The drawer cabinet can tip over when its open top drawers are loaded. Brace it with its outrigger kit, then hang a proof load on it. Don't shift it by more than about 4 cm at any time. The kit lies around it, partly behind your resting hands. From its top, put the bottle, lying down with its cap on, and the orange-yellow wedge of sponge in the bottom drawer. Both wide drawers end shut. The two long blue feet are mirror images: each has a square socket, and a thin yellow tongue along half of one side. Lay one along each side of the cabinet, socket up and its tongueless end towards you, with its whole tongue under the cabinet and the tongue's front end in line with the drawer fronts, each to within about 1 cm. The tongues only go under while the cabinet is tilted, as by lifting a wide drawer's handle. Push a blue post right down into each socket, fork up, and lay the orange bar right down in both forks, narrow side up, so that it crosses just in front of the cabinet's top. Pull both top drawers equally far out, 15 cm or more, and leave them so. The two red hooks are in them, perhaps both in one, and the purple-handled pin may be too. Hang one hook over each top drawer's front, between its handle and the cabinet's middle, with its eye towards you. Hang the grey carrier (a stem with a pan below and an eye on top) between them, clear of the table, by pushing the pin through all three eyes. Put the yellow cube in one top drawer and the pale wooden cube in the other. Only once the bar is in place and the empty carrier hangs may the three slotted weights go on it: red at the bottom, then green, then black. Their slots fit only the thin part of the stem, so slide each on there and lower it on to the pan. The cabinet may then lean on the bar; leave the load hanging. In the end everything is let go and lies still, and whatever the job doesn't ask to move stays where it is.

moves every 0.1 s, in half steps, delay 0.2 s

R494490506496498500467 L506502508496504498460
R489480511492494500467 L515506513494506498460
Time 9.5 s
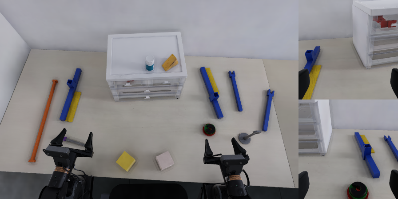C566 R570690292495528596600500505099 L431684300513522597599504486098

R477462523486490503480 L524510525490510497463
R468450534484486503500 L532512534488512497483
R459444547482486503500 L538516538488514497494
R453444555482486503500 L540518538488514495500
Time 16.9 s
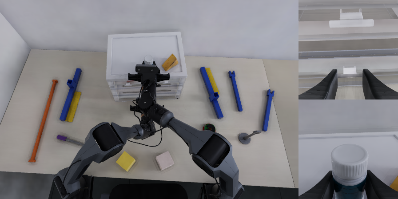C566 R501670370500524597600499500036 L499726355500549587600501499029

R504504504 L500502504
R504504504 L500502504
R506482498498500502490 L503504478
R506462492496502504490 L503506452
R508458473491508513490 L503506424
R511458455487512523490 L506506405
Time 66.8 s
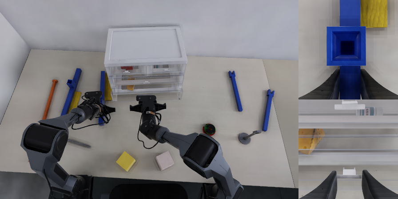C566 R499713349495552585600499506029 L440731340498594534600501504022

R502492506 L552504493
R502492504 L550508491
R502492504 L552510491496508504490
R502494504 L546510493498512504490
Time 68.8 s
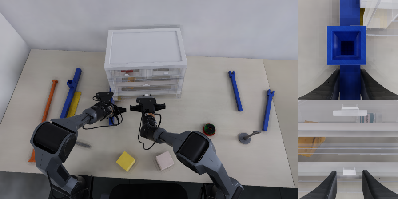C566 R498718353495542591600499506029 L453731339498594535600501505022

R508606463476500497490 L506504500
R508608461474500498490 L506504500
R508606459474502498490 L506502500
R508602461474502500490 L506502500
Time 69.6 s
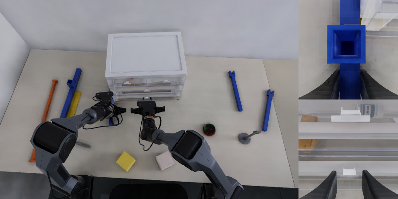C566 R498724352495542591600499506029 L453731339497594534600501505022

R508580463476500497490 L506502500
R508580463476500497490 L506502500
R508580463476502497490 L504502500
R508580463476500497490 L504502500
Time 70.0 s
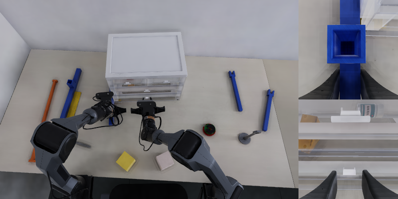C566 R498724352495541591600499506029 L453731339497594534600501505022

R508580463476500497490 L504502500
R508580463476500497490 L504502500
R508580463476500497490 L504502500
R508580463476500497490 L504502500
R508580463476500497490 L504500502
R508580463476500497490 L504500500
R508576465478500499490 L504502500
R506566468480500497490
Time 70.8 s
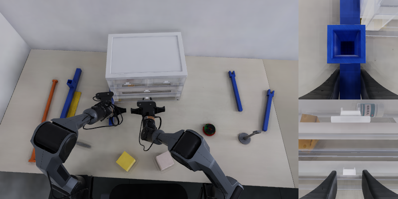C566 R498725352495542591600500506029 L453731339497594534600501505022

R506562470480500497490
R504562472480500497490 L502498502
R504560472482500497490 L504496502
R504560474482500497490 L504496502
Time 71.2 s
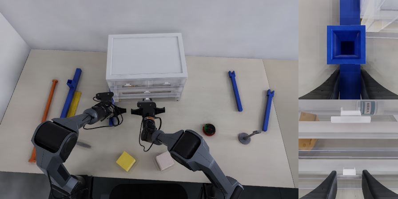C566 R498726352495542590600500505029 L453732339497594534600501505022

R504560474482500499490 L502496502
R504560474482500497490 L502496502
R504560474482500497490 L502496502
R504558474482500497490 L502496502
R504558474482500497490 L502496502
R504558474482500497490 L502496502
R505544480486500499490 L502496502500502500520
R503528486490500499490 L502496502500502500520
R501518490494500498490 L502496502500502500517
R502506496498500498490 L490506493496490500500
R500504498 L487486483494486498500
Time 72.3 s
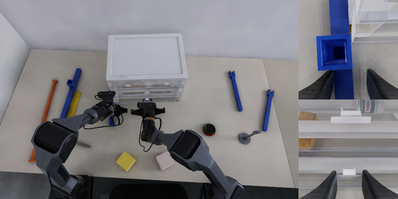C566 R499727351495543590600500505029 L455730340499593537600502497041

R500502498500500500490 L486466473494484498500
R500502498500500500520 L482444463494484500500
R502502498498500500520 L475436453492484502500
R500502498498500500517 L465464454486482505500
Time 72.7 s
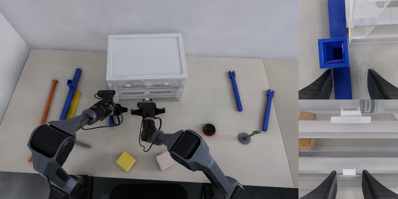C566 R499727351495543590600500505031 L457723340502592540600499496041

R506508500 L436490464482484507513
R508512500 L410506475478486507513
R510514497 L395510482479488509507
R511508483 L389514491476488507500
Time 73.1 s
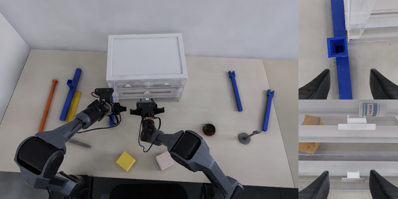C566 R497725351494542591600500506048 L453715338501591540600501495053

R512500467 L394514500478488507500
R513498455 L398512506478490505500
R516502459492496494508 L400516510478490503500
R518506469487490491508 L402524508476492501500
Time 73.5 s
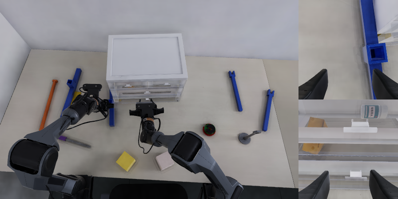C566 R496722348492541591600500508048 L438713343498592538600505493053

R517510475483484489500 L406526506476492499500
R513512479481478485500 L408526506476492497500
R515514485481476485500 L410526505476494495500
R517516487481476485500 L412528503476494493500
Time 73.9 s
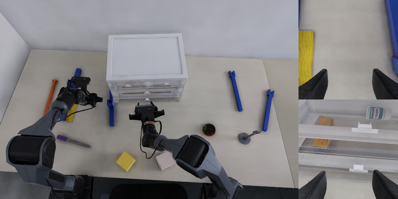C566 R495719343485544588598497518055 L424712349496593535599508489053

R517516487481474485500 L414528501478494493500
R515516485481474483500 L414528499477494491500
R515516483481474483500 L420528497479494489500
R517514479481470481500 L422528495481494489500
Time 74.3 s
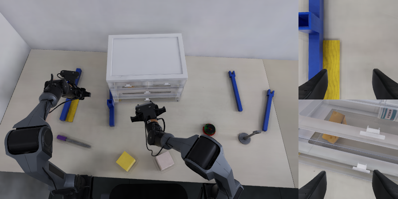C566 R495717342475551582594492533055 L411712356497594533598509485053

R517512477479466481500 L425528493481496487500
R518510473477462479500 L443528487481494487500
R518510469477462477500 L459528480483492485500
R520510465477460477500 L480530473483488487500
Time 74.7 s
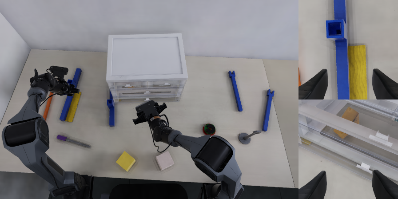C566 R495714340465558573585487551055 L398711360498595532598509480053

R520510463477460477500 L494530470483488487500
R522508461477460479500 L500530470483486487500
R520506461477460479500 L500530468483486487500
R518500461479458483500 L500530468483486487500
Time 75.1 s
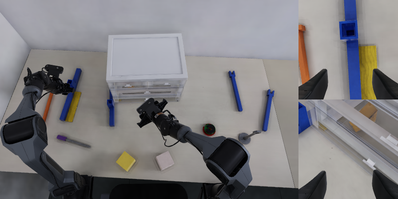C566 R497712335456569558569484571055 L395712361499595532597509479053

R518498461479458485500 L500530468483486487500
R520498459479458485500 L500530468483486487500
R520496459479460487500 L500530468483484487500
R521494457479460485500 L500528468483484487500
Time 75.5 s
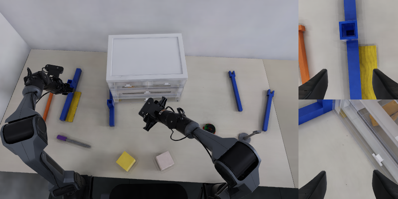C566 R498710330451577541547483587055 L395712361499595532597509478053

R523492456481458483500 L500524474485488489500
R523492454481458481500 L501520478489488491500
R525492454481460481500 L501518480489488491500
R520498465483472485500 L501518480489490491500
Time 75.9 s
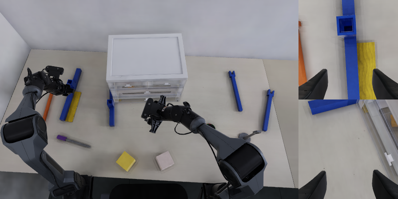C566 R500706325450583524524486596055 L396713360500596529598506479053

R520498469485478487500 L501516480489490491500
R518500473485482489500 L501516480490490493500
R518498473485484491500 L499516480490490493500
R517500475486486493500 L499518480490490493500
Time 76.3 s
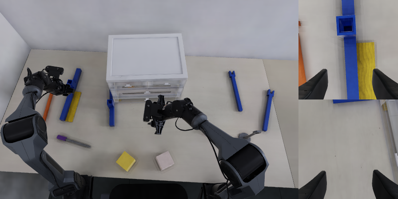C566 R502704321454588513507489599055 L396713360500596529598506480053

R517500477486486493500 L499518480490490493500
R517500477486486493500 L499518480490490493500
R515502479488488493500 L499516480490490493500
R515504481488492493500 L499516480490490493500
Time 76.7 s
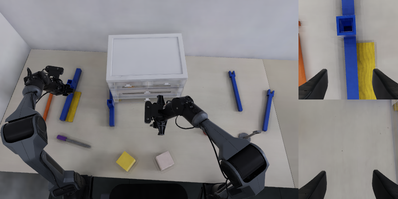C566 R504702319457590507497490599055 L396713360500596529598506480053

R513506483488496495500 L499514482492490493500
R509508485488498497500 L499512486494492494500
R507510488488500499500 L499512486494492494500
R507510490490502499500 L501510486494492494500
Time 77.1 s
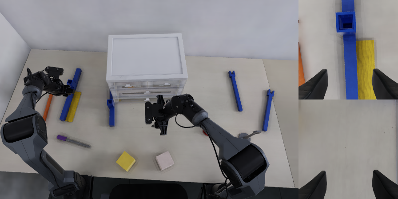C566 R505701318459591505492492599055 L395714359501596527598504481053

R505510490490502499500 L501510486494492494500
R505512490490502499500 L501512486494492494500
R505510490488502501500 L501512486494492494500
R505510490488502501500 L501510486494492494500
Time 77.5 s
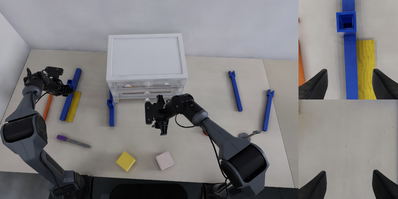C566 R505701318460591505492491599055 L395714359501596527598504481053

R505510490488502501500 L501512486494492494500
R505512490488504501500 L501512486494494494500
R505512490488504501500 L501512486494494494500
R505512490488504501500 L501512486494494494500
